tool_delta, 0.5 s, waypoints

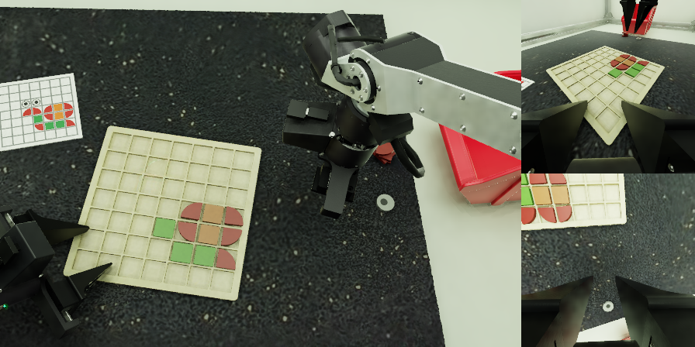R 151 636 316, -2 100 5, 25 -4 97, 35. L -142 676 223, 64 58 51, 59 5 -80, 53. Camera 691, 9 89 44, 100 -10 0

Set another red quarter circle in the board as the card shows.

R434587506503497513501 L471507497499488495499
